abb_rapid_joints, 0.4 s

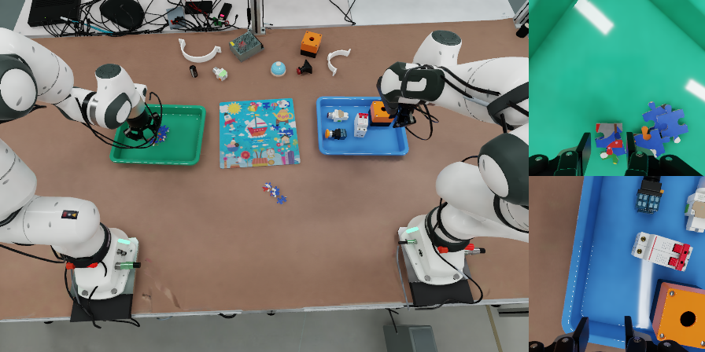R joints -36 -24 52 -157 30 137 -107, 371 -448 152, 0 1 -100, 99 14 0, 36. L joints -4 13 -8 -149 7 162 -54, 423 434 31, 0 0 -100, 58 -82 0, 36. Camera -233 9 1076, 41 0 -91, -4 -100 -1
T_ROB_R: MoveAbsJ [-36.4,-24.0,52.1,-157.1,29.9,137.4,-107.2], vmax, fine, tool0;
T_ROB_R: g_MoveTo 36.0;
T_ROB_L: MoveAbsJ [-4.3,13.4,-7.7,-149.1,7.5,161.9,-54.1], vmax, fine, tool0;
T_ROB_L: g_MoveTo 36.1;

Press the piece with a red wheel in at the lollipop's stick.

T_ROB_R: g_MoveTo 36.3;
T_ROB_L: MoveAbsJ [-4.9,14.6,-7.1,-148.4,7.5,162.1,-54.1], vmax, fine, tool0;
T_ROB_L: g_MoveTo 36.0;
